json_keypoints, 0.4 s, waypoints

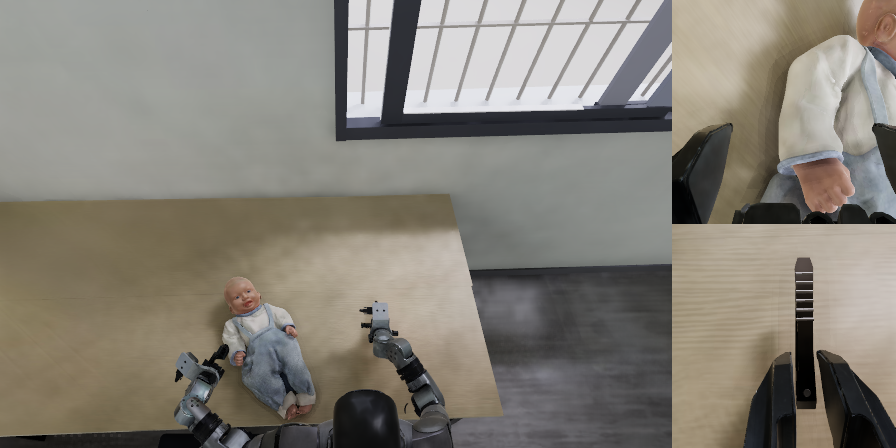R 372 -65 49, 70 1 -72, 2 -100 0, 14. L 237 403 90, 72 2 -69, 58 -56 59, 77. Camera -82 45 1227, 57 2 -82, 1 -100 -1
{"right": {"points": [287.9, -67.0, 134.6, 371.4, -48.4, 48.7, 372.0, -82.2, 48.7]}, "left": {"points": [150.9, 401.1, 173.0, 265.6, 376.1, 118.5, 208.8, 430.2, 60.9]}}

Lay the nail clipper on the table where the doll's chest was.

{"right": {"points": [277.2, -36.2, 134.4, 360.7, -24.1, 48.6, 361.3, -44.1, 48.6]}, "left": {"points": [150.7, 401.2, 172.7, 265.8, 375.9, 118.5, 208.4, 430.5, 60.4]}}
